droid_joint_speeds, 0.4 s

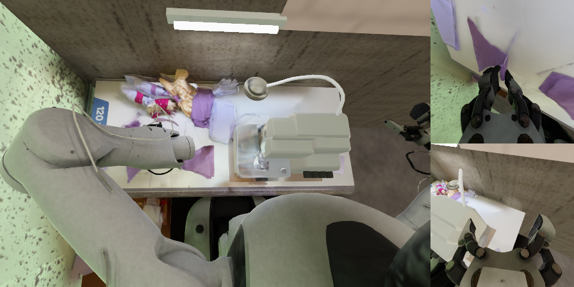R joints -96 -70 148 -119 -14 -47 74, 354 -439 325, 88 37 -30, 39 -92 -2, 121. L joints -19 -51 65 -111 -68 57 6, 290 383 60, 5 46 -89, 19 -88 -44, 8. Camera 158 198 864, 22 -8 -97, -6 -100 7

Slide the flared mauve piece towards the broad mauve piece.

[0.00, 0.00, 0.00, 0.00, 0.00, 0.00, 0.00, 0.00, 0.17, -0.99, 0.11, 0.16, -0.88, 0.00, 0.44, 1.00]
